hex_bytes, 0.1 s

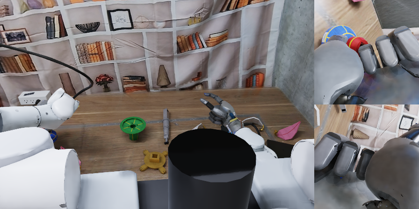R 191 627 885, -92 -16 36, -28 -38 -88, 96, tips -46 -118 228, -46 -234 226, -7 -148 128, 12 -151 122, 32 -151 116. L -472 714 781, -59 76 -29, -47 -3 88, 28, tips -40 151 230, -43 190 232, -12 147 136, 10 149 133, 29 151 125. Camera 813, 0 59 81, 100 0 0

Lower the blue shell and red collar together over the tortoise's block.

8008008008008008000008008008008008008008008008008008008008008008007D180178C7647EC8A0FFF800800800800800800800800800800800800800800800
